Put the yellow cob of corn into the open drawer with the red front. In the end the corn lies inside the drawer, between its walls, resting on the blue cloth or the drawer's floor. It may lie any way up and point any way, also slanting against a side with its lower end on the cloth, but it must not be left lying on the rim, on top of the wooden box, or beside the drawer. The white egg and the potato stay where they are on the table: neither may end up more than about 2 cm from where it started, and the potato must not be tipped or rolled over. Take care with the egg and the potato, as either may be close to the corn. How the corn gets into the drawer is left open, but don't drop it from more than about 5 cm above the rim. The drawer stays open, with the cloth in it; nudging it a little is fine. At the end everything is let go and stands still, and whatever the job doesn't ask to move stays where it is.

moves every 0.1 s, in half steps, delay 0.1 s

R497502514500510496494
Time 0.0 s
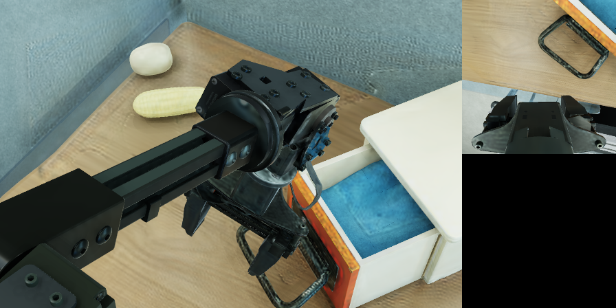C552 R499623317468595492416476548056

R487508527500518494495
R482510551502524492500
R473512567502528492500
R476510551500518494500
R474510551500512494500
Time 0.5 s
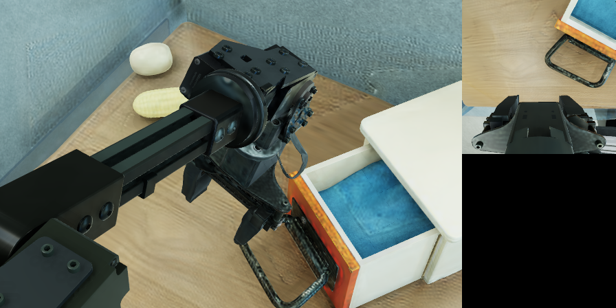C552 R497624328474596498427481566052

R475512563500520492500
R473516563498518492500
R471516563498518492500
R471516569498520492500
R471514565498516492500
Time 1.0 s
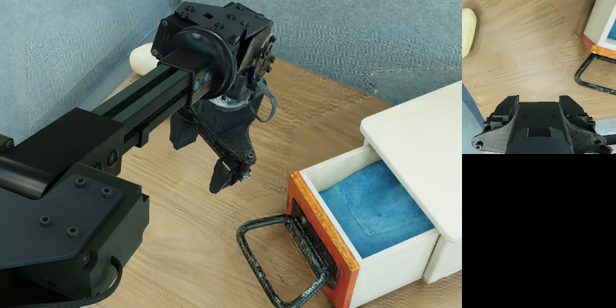C552 R493625342480598503441485580052

R473518563496516490500
R471518565496520490500
R471518561498518492500
R471520563496516492500
R473522565494518492500
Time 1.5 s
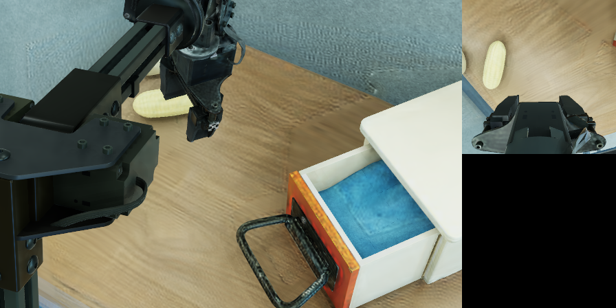C552 R489627361489599506460490591052

R473524559494516492500
R477518531496508496500
R479518523496508496500
R481516529496514494500
R481518529494510494500
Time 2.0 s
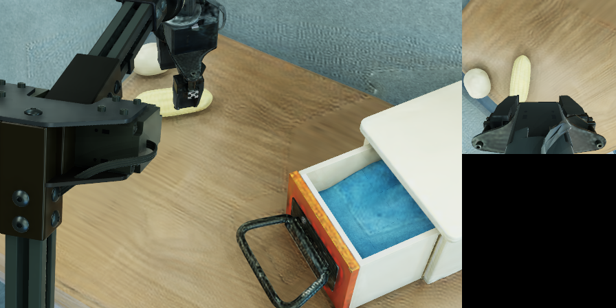C552 R486630372495600506474493596052

R481520523494506496500
R485516519496506496500
R486512511496504496500
R484512507496506496500
R484516507496508496500
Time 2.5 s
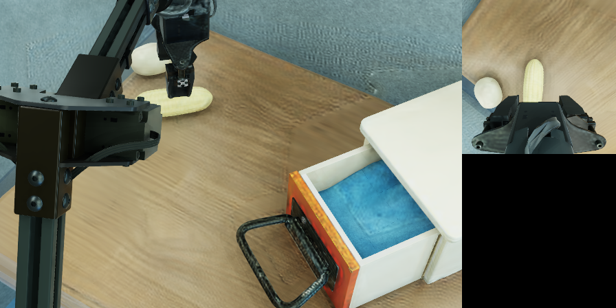C552 R485632376497600504480496598052

R486518509496508496500
R486518509494508496500
R486514507496504498500
R488510503
R490506498
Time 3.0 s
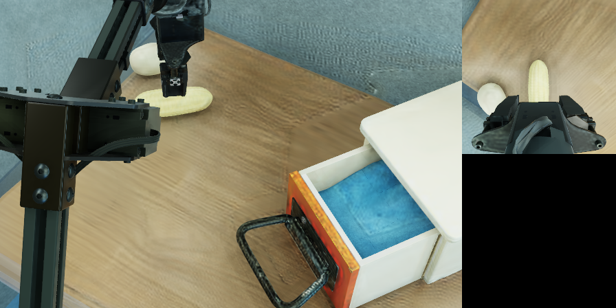C552 R484635378499600502487498599052

R490504498
R490506498
R492504498
R494502500
hold
hold
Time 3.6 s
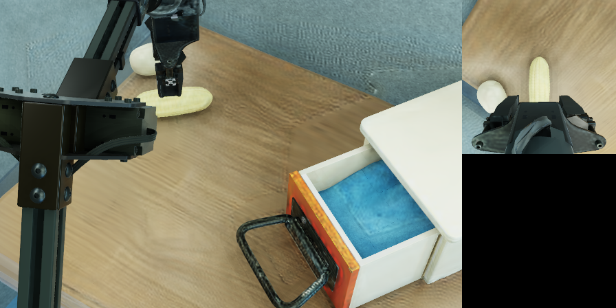C552 R483635379500600501486499599052

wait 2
R502510500
R508520500
R510538498
R514554497
R512552495
R508542496
R508528498
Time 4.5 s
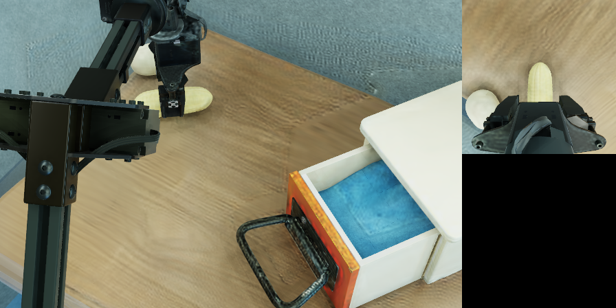C552 R483645379500600502486498599052

R506520498
R508512496498500500460
R508504498498500500460
R506500498500500500463
R506502500500500500471
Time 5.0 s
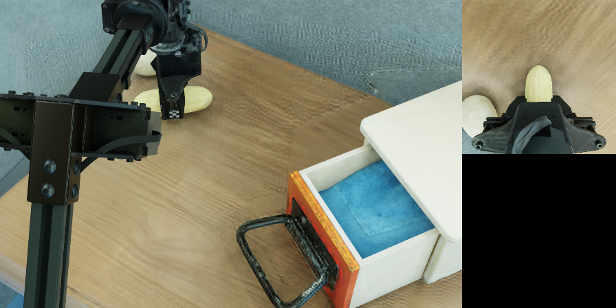C552 R483647379500600501486499599029

R506502500500500500471
R506502498500500500471
R508484498
R506468498
R504444500
R500426504
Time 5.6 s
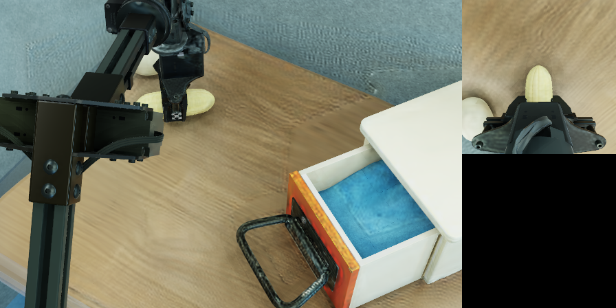C552 R484647377499600498486502599029

R500424508
R502440506
R500466504
R500480506
R500488504
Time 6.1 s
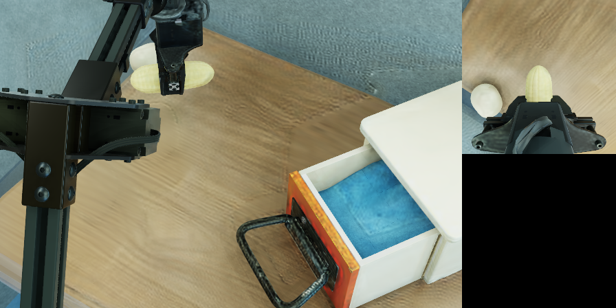C552 R484636378499600498486502599029

R500490502
R500490502
R500490502
R500490502
R500494500
R500496500
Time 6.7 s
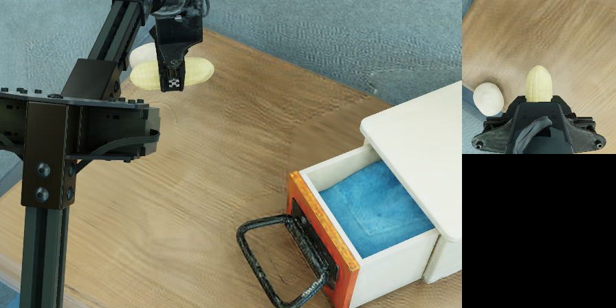C552 R484635378499600499486501599029

hold
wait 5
R510496492500510500490
R519488481502520500490
R534478466502530500490
R548476456502534500490
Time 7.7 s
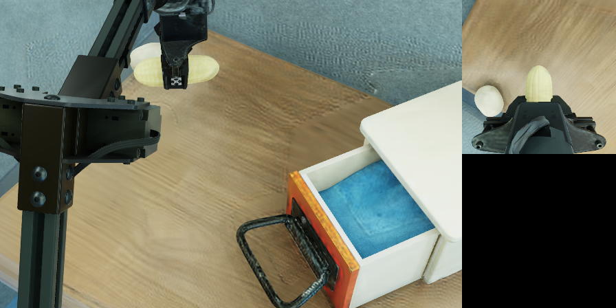C552 R487632374499600500497500600029

R537482468504524500490
R536480466504522500490
R542480458502526500490
R544480458502526500490
R548478456504528498490
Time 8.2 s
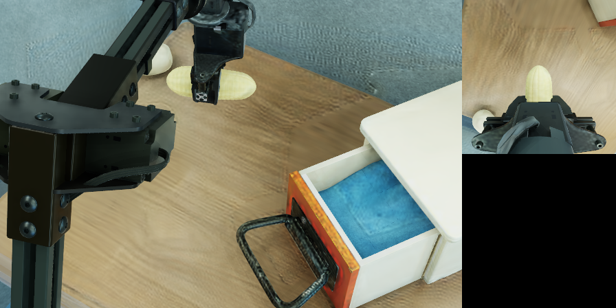C552 R496627366500600502516498599029

R548480452504530498490
R544482458502526500490
R548484456502526500490
R550488450502528500490
R546488454504526498490
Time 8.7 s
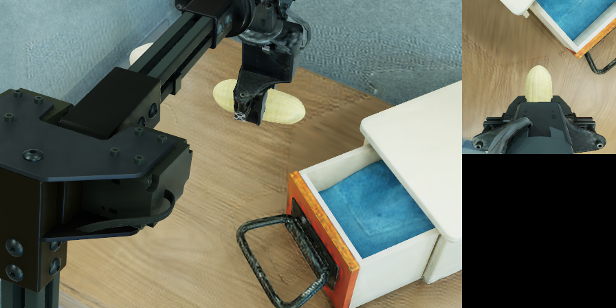C552 R509622353502600504540496592029

R548488454504528498490
R550492452502530500490
R548496454502528500490
R550502454502528498490
R550508452502528498490
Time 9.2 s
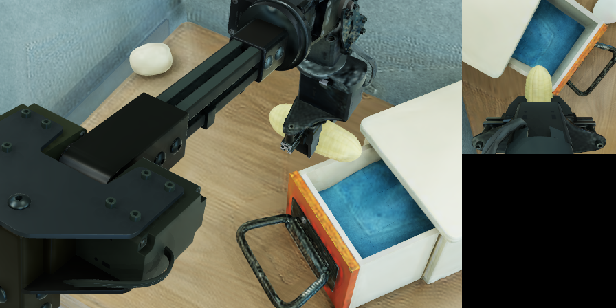C552 R520620343504600505558494581029

R546508454502526498490
R540520460502524500490
R533530468502520500490
R525534473500518500490
R515524481500512500490
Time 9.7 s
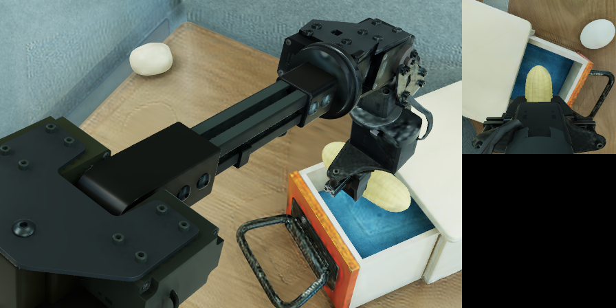C552 R530623333507600506572491569029

R506524492
R502530498
R500528498
R500528496
R500524498
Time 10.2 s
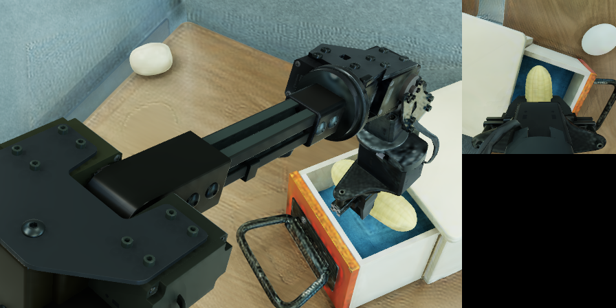C552 R532628332508599507574489566029

R498518498
R498520498
R498524498
R498524496
R500516498
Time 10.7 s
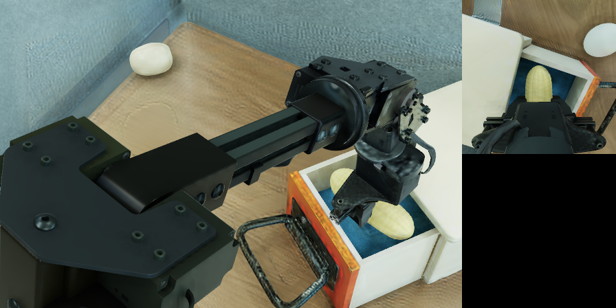C552 R532631332508599507574489566029

R500510498
R498510498
R500508500
R500508498
R500508500
R500506500
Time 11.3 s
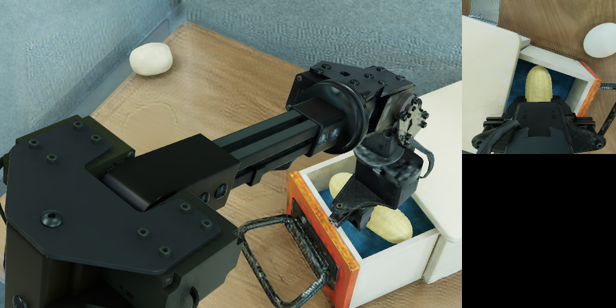C552 R532632332508599507574490566029

R500504500
hold
hold
R498500498500500502514
R500500500500500500508
R500500500500500500506
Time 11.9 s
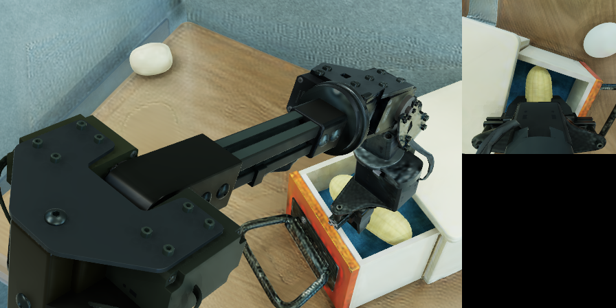C552 R532632332508599506575490566038

hold
hold
hold
R500482500
R500464500
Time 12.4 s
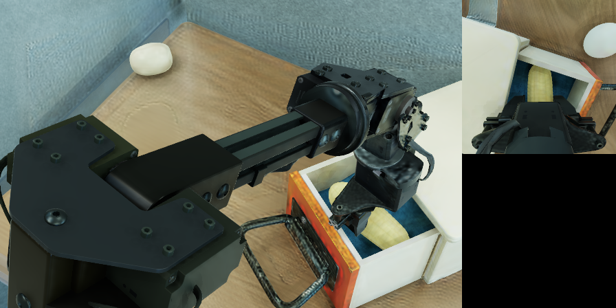C552 R532632332508600506575490566037

R500444502
R500428502
R500424504
R494432500
R492448498502498498519
